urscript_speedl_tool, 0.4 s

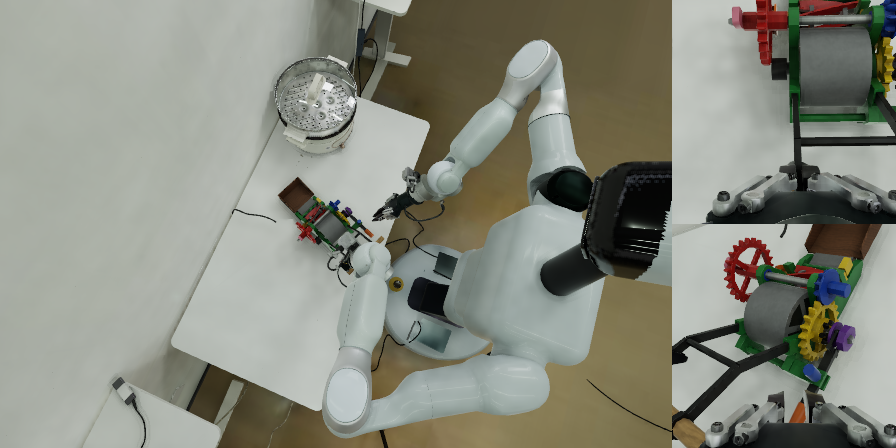R 133 1192 304, -63 74 -22, 23 45 87, 19. L 30 1197 168, -20 96 18, 72 2 70, 6. Camera 1336, 0 97 23, 100 0 0

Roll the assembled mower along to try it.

speedl(in_tool([-0.074, 0.018, 0.028, 0.15, 0.03, 0.72]), a=5) # right
rq_move(201) # right
speedl(in_tool([0.000, 0.000, 0.000, 0.00, 0.00, 0.00]), a=5) # left
rq_move(255) # left
